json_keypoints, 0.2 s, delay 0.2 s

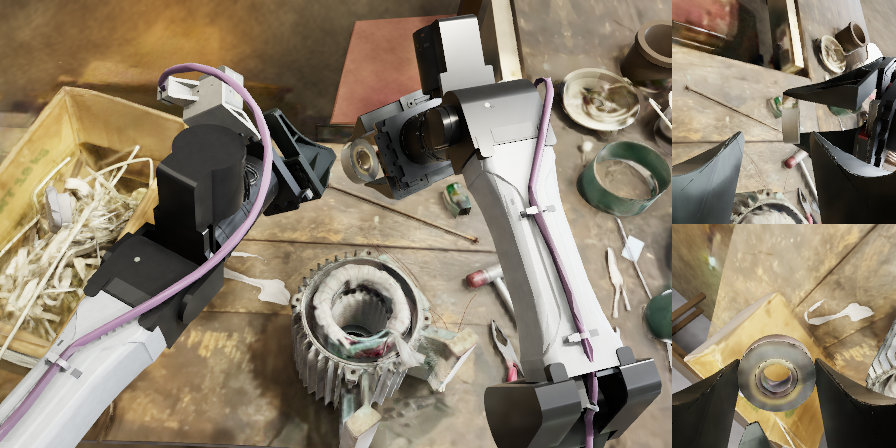R 438 -46 271, 47 28 -84, -73 -42 -55, 55. L 401 27 318, 89 -35 -28, -12 -78 61, 49. Camera 30 -11 839, 48 0 -88, 4 -100 2
{"right": {"points": [382.2, -79.8, 371.8, 465.4, -29.9, 291.8, 410.7, -61.6, 250.7]}, "left": {"points": [293.4, 69.3, 351.6, 396.6, -0.1, 339.6, 404.6, 54.0, 297.0]}}

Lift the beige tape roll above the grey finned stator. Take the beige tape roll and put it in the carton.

{"right": {"points": [375.8, -66.3, 391.6, 448.8, -21.2, 306.0, 425.1, -35.0, 285.4]}, "left": {"points": [292.6, 60.5, 347.6, 395.7, -9.2, 336.7, 403.4, 43.8, 292.3]}}
